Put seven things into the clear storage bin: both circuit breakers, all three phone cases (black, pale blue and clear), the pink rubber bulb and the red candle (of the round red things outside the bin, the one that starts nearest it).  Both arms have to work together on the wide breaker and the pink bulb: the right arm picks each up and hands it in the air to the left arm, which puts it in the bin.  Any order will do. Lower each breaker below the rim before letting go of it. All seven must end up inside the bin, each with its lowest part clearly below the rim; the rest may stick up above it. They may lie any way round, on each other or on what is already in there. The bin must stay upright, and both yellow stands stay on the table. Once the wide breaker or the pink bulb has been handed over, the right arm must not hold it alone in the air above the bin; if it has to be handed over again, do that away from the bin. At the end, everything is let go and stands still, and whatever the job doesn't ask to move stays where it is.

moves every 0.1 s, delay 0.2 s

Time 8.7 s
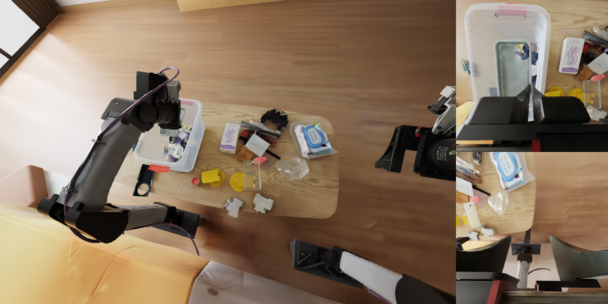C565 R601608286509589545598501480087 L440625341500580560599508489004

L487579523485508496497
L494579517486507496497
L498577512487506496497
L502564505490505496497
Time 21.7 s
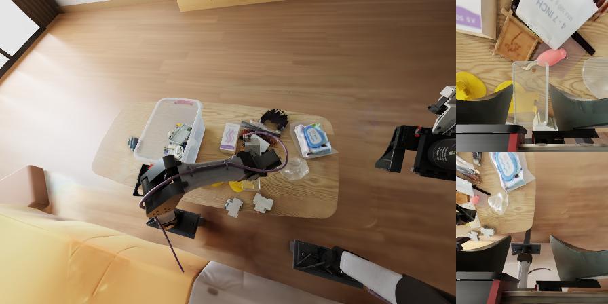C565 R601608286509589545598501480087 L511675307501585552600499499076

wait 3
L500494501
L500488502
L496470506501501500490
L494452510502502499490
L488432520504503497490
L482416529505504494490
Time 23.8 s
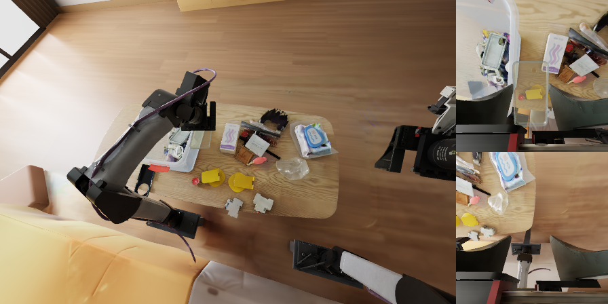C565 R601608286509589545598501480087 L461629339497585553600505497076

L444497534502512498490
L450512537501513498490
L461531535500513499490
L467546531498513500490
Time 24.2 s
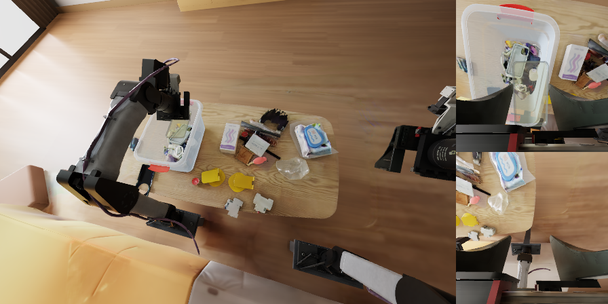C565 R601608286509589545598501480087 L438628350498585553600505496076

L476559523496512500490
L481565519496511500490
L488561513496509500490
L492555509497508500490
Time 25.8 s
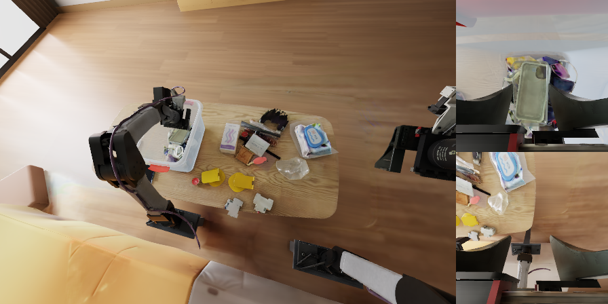C565 R601608286509589545598501480087 L424667365502588548598507482076

L498501500
hold
hold
hold
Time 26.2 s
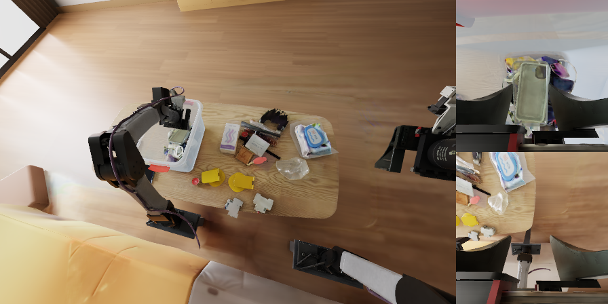C565 R601608286509589545598501480087 L424667365505588548598505480076

hold
hold
L499500500500499500514
L499499500500500500512
L499499500500500500511
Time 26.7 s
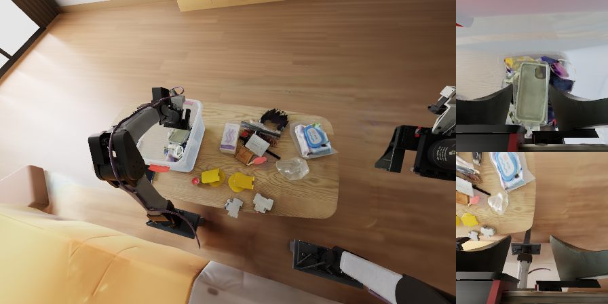C565 R601608286509589545598501480087 L424667365506588548598505480076

hold
L499492499
L499486498
L500471496500500500500
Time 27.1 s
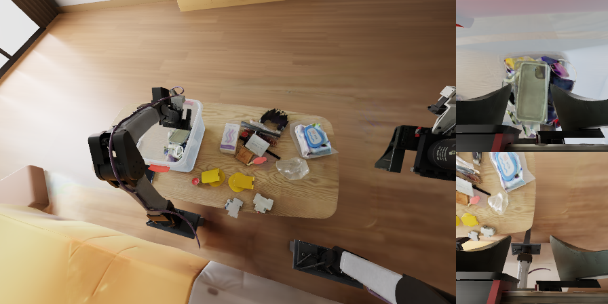C565 R601608286509589545598501480087 L424667365506588548598505480086

L501456495
L507434496503502500500
L512416495504503500500
L521409487505504501500
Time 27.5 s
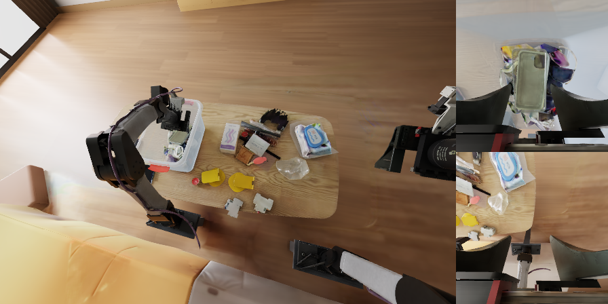C565 R601608286509589545598501480087 L423666359506592538598502480086

L529410480507505501500
L542421469506505501500
L549431462506504500500
L554448457505502500500
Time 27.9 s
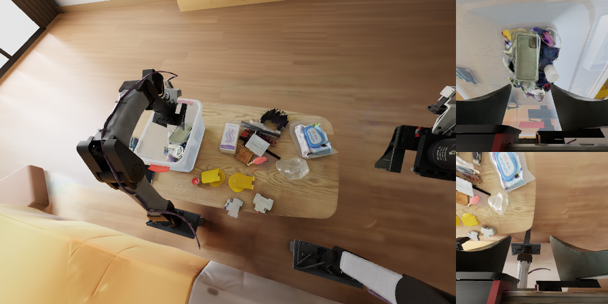C565 R601608286509589545598501480087 L427644350505596527597502476086

L557460454504501500500
L559472451503500500500
L559482449502499500500
L556495446501498500493
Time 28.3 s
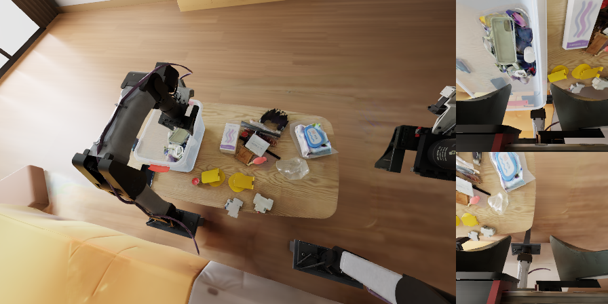C565 R601608286509589545598501480087 L445632335504598521595503468086

L553505444499497500493
L549515444498496500493
L546521445498496499500
L544527447499496498495
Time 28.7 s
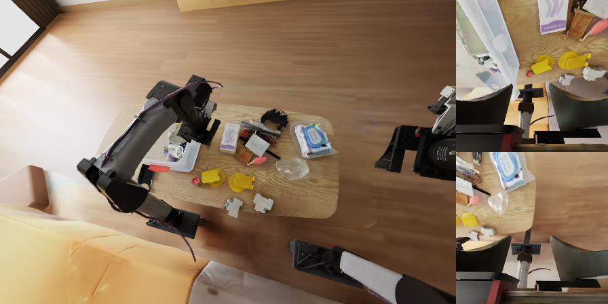C565 R601608286509589545598501480087 L464634318500599515593506463080

L544530448499496497500
L542533448498496496500
L541535449497497496500
L540539449495497497500
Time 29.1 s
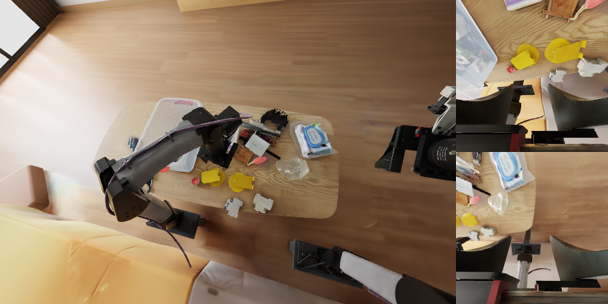C565 R601608286509589545598501480087 L478647301496600509591507460075

L540543449494497497500
L534543454493497498500
L529538458493497498500
L522527469495497497500
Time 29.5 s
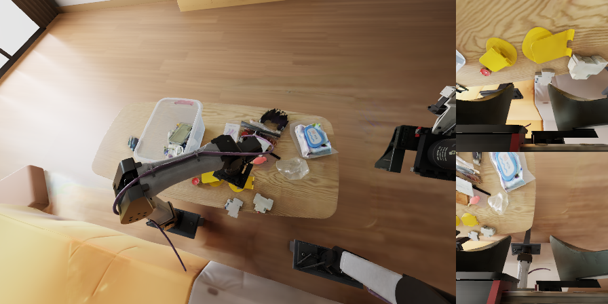C565 R601608286509589545598501480087 L490662286496600505591506458075

L517518475496498497500
L512508483498498496500
L509502488499498496500
L507498490499499496500
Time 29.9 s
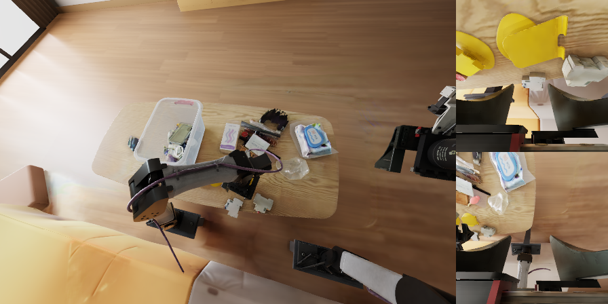C565 R601608286509589545598501480087 L495672279494600500591505459075

L506498492500499496500
L506498492500500496500
L506498492500500496500
L505496493500500497500
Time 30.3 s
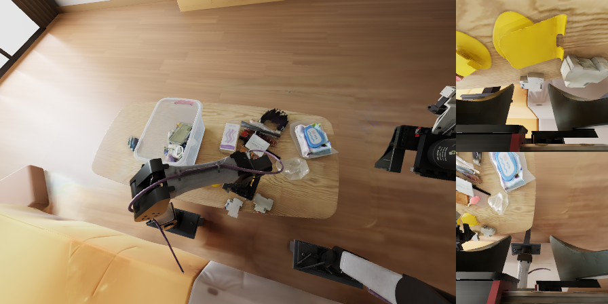C565 R601608286509589545598501480087 L496673278495600500591505460075

L504495496
L503495499
L502495500
L501495500
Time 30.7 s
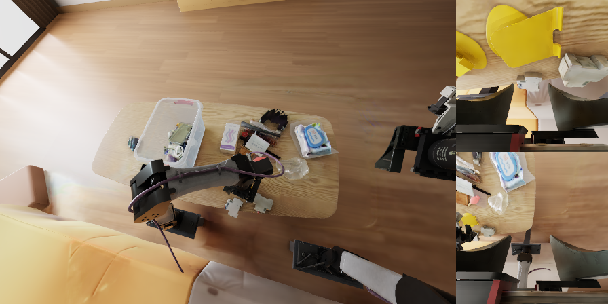C565 R601608286509589545598501480087 L497673276495600499592504460075

L501497500
hold
hold
hold
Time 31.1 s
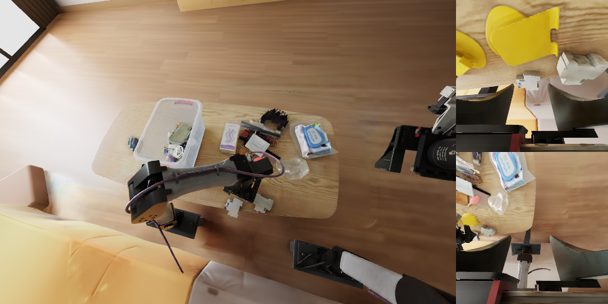C565 R601608286509589545598501480087 L497672276497600500592502460075

hold
L500508499500501500490
L500516498500501500490
L498517498499501501494
L497515498
L497514499
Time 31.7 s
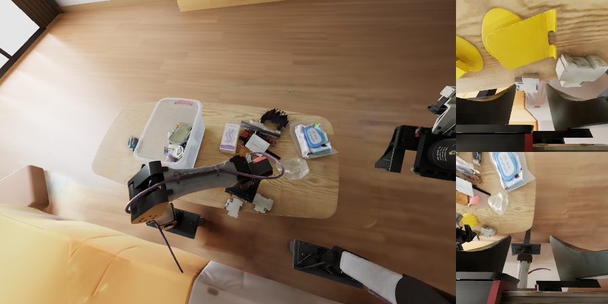C565 R601608286509589545598501480087 L498674276499600500592501460065

L497516499
L496517498499500503500
L496518497499500504500
L494519495498500504500
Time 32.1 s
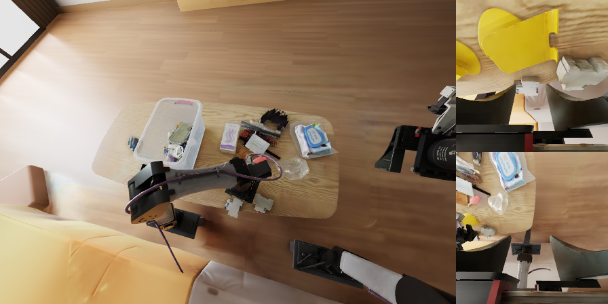C565 R601608286509589545598501480087 L498676276501600501591500460065

L494520494498500504500
L494516496498500504500
L496512497498500504500
L497510498499500504500
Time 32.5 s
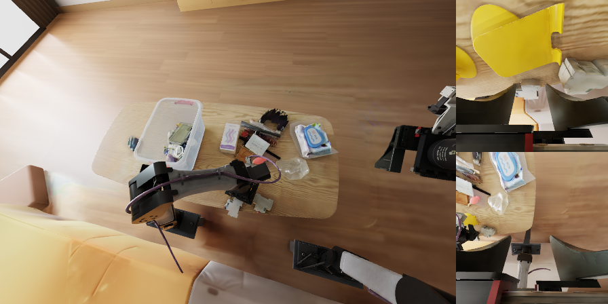C565 R601608286509589545598501480087 L497680275501600501591500459065

L497509499499500503500
L497509499499500503500
L497509499499500503500
L497508499499500503500
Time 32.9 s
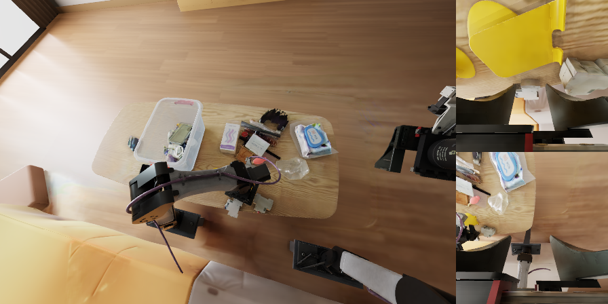C565 R601608286509589545598501480087 L497680274500600501591500459065

L498505500
L499502500
hold
hold
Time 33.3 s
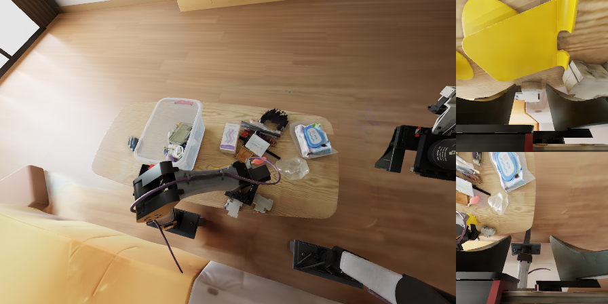C565 R601608286509589545598501480087 L496682274498600500591502459065

L500500500500500500460
L500500500500500500460
L500500500500500500460
L500500500500500500460
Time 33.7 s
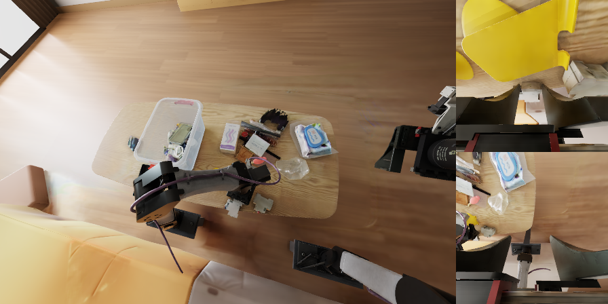C565 R601608286509589545598501480087 L496683274498600500591502459046

L500500500500500500460
L500500500500500500460
hold
hold
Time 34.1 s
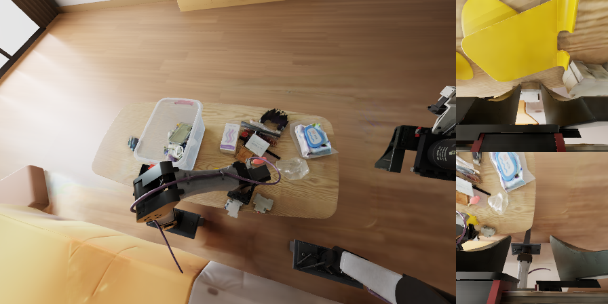C565 R601608286509589545598501480087 L496683274498600500591502459044

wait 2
L500494500
L500487500
L498470503501499500490
L497453507503499498490
L497434520507498493490
L493422531510497490490
L483421541512497491490
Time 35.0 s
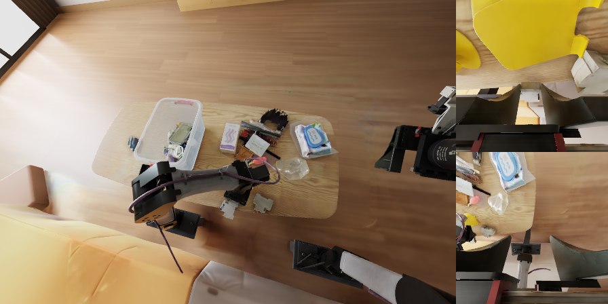C565 R601608285509589545598501480087 L492677272491600497591507459044

L474426546512498492490
L467432547512499494490
L463434547512500494490
L461435548512502494490
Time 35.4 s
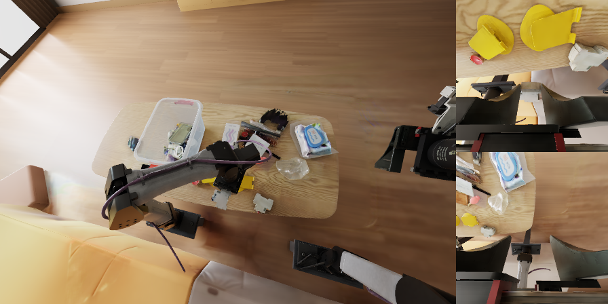C565 R601608285509589545598501480087 L485655282496600503594505465044

L459435548512502495490
L455439548512503496490
L452442548513503496490
L446450549513504497490
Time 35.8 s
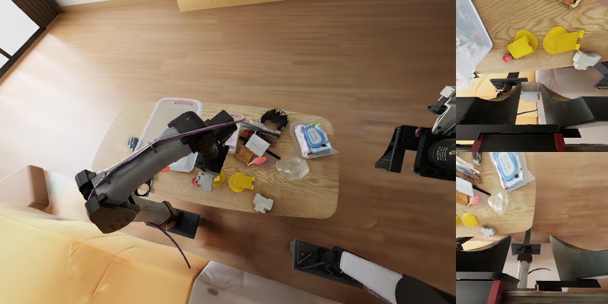C565 R601608285509589545598501480087 L474639294498600508595504470044

L443457550512505497490
L440469550511505498490
L441480550509506498490
L446501546507505499490
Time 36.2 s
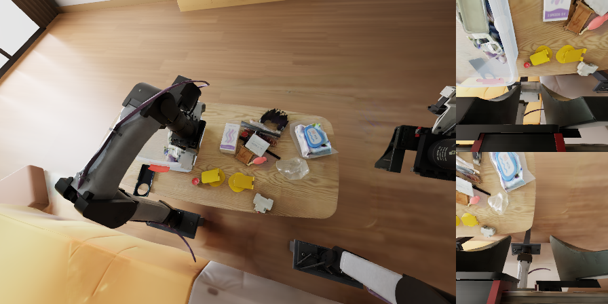C565 R601608285509589545598501480087 L455624313502598520597503475044

L451515546508505498490
L461536531508504497490
L468553516506502497490
L482561499505501497490
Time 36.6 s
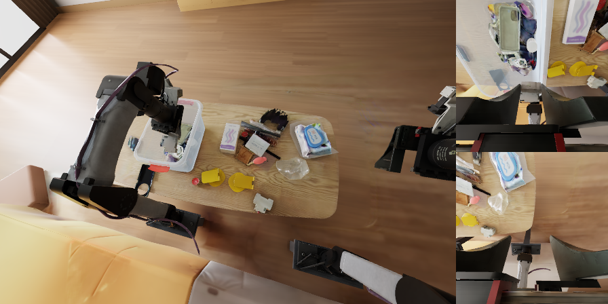C565 R601608285509589545598501480087 L438624328503596528597503478044

L490555492507499496490
L496538491507499497490
L497527492505498497490
L497512497504499498490
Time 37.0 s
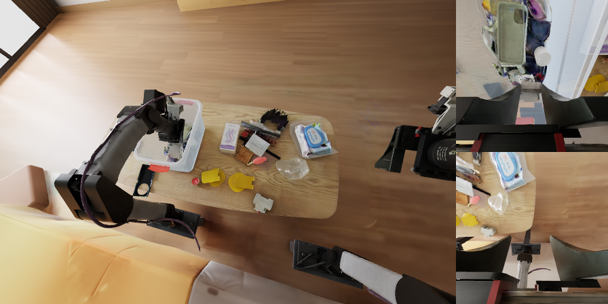C565 R601608285509589545598501480087 L431651332506594533598502479044

L497503499504499498490
L497494502505499499490
L497491502505499499490
L497489502505499499490
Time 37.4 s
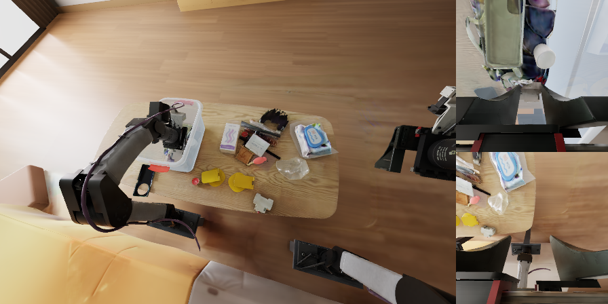C565 R601608285509589545598501480087 L431660330507594533598500479044

L497488503505499499490
L497488503505499499490
L497488503505499499490
L498490502504499499490
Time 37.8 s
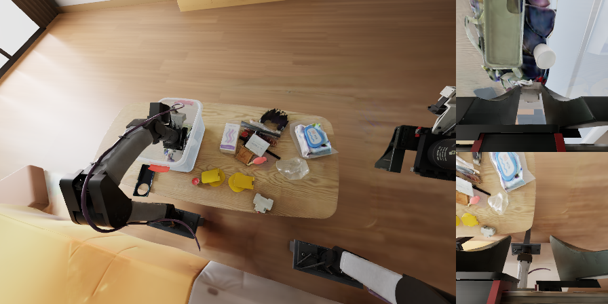C565 R601608285509589545598501480087 L431660330507594534598500480044

L499494501
L500498501
hold
hold
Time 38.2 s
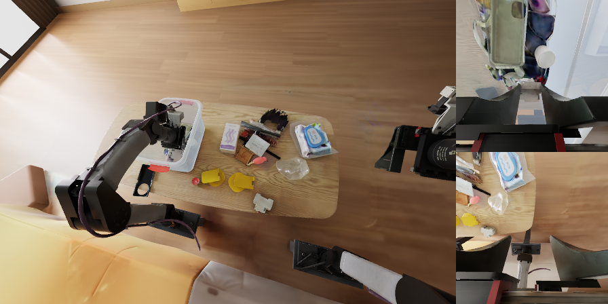C565 R601608285509589545598501480087 L430657331507592537598500480044

L500499501500500500515
L499499501500500500515
L499498501500500500513
L500498501
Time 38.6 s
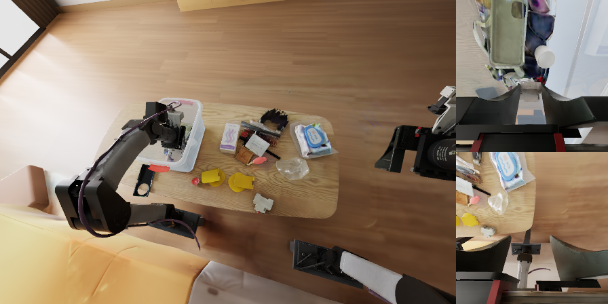C565 R601608285509589545598501480087 L430657331507592537598500481050

R492505504499494499500 L500491501
R484511507498489498500 L500485501
R470521512495479495500 L495467499
R461527514493472493500 L490454497501499500500
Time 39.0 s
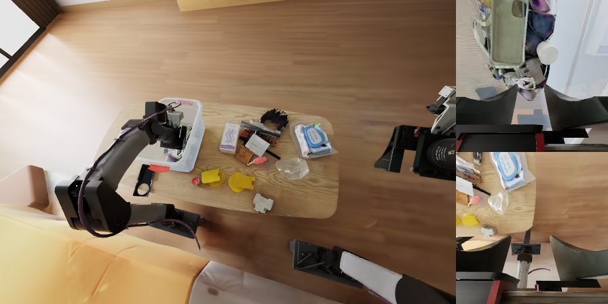C565 R600608286508589545598500482087 L430656330507593537598500481057

R456530516493467492500 L476444490502499500500
R456532517493465491500 L465441484502500500500
R456535517492464490500 L454447476
R456538518491464489500 L449453474502503500500
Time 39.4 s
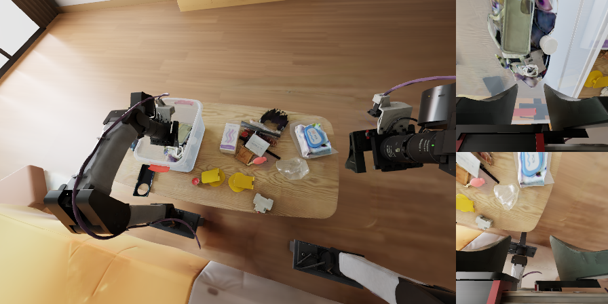C565 R586616292498591541599496513087 L425643326507594534599499485057

R456540519491464489491 L446465468502504500500
R457539519492463489491 L444473467502506500500
R457539519492463489485 L444489465501507500490
R456539519492462489490 L443501467502508501490
